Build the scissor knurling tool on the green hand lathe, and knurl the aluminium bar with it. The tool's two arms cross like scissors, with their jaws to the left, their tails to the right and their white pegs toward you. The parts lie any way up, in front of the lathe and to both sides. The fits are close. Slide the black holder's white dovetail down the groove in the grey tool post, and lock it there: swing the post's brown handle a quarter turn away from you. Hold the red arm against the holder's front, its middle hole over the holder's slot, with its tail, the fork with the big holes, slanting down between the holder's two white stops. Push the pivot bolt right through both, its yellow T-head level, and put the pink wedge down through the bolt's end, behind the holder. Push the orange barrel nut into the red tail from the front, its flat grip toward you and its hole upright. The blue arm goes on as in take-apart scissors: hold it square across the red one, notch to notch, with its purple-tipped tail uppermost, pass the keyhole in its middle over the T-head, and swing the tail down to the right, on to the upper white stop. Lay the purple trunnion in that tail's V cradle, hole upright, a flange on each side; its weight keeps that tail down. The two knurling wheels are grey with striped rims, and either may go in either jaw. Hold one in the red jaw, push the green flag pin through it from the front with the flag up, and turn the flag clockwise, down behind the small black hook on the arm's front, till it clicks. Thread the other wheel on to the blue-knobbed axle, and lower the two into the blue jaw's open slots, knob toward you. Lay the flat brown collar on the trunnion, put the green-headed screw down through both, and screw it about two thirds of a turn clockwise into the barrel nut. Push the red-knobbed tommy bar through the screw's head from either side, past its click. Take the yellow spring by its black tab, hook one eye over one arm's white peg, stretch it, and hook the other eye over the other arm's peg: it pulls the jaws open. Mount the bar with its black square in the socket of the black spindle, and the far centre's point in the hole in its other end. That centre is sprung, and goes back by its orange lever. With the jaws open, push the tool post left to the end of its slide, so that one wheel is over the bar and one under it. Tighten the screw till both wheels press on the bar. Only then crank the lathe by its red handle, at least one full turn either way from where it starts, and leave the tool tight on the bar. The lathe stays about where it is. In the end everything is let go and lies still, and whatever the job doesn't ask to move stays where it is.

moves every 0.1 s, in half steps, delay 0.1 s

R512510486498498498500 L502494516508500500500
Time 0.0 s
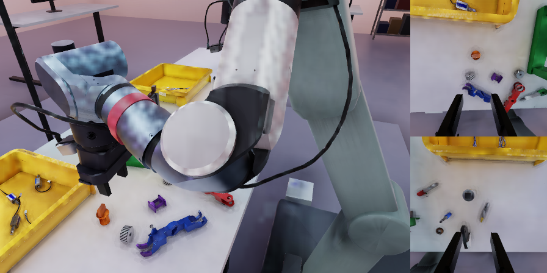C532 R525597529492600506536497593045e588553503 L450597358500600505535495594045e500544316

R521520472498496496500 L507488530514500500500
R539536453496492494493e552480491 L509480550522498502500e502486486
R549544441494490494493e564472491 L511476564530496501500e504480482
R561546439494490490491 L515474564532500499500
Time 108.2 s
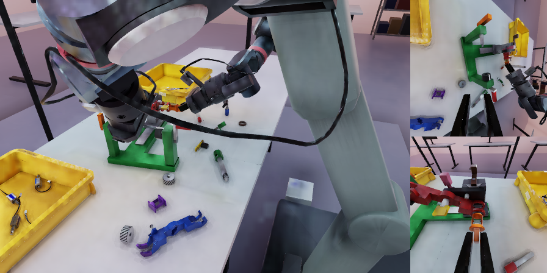C532 R474609472417553518523504597009e559551511 L457582394498578562531442575019e483496307

R494500502
R494500502
R496500500
hold
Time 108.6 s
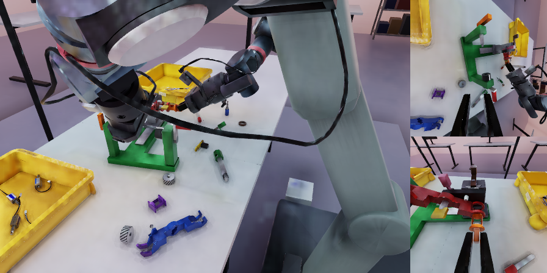C532 R473609473417553518523504597009e558551512 L457582394498578562531442575019e483496307

R496500500
R494500502
R494500502
R494500502
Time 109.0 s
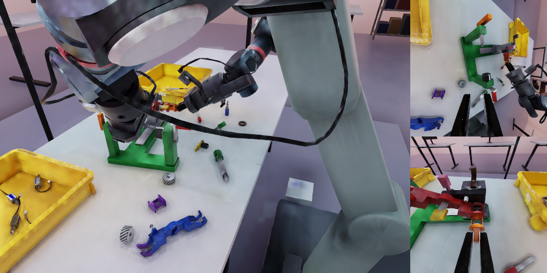C532 R473609473417553518523504597009e558551511 L457582394498578562531442575019e483496307

R494500500
R494500500
R496500500
R496500502
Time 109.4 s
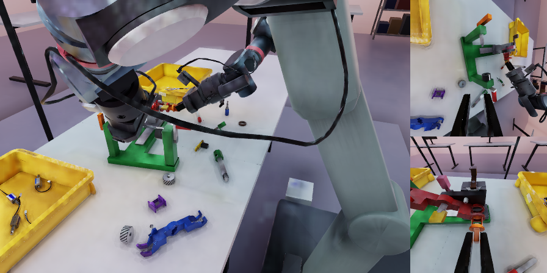C532 R472609473417553518523504597009e557551511 L457582394498578562531442575019e483496307

R494500502
R494500502
R494498500
R494500500
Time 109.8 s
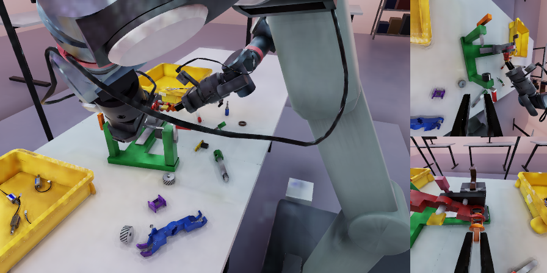C532 R471609473417553518523504597009e557551511 L457582394498578562531442575019e483496307

hold
R498500502
R496500500
R494500502
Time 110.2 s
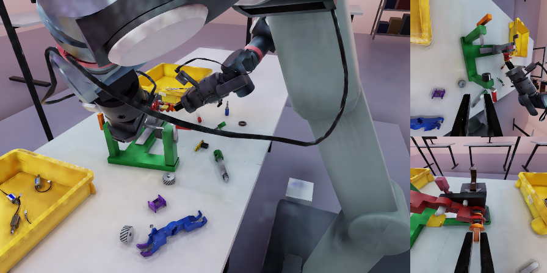C532 R470609473417553518523504597009e556551511 L457582394498578562531442575019e483496307

R494500502
R494498502
R494498500
R494500500
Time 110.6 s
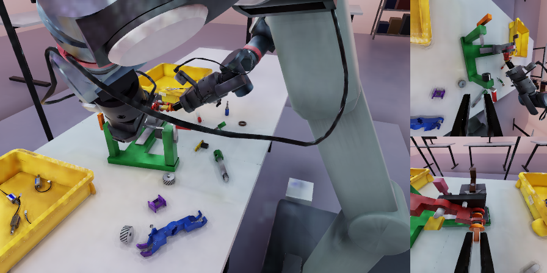C532 R469609474417553518523504597009e556551511 L457582394498578562531442575019e483496307

R496500500
R496500502
R494500502
R494500502
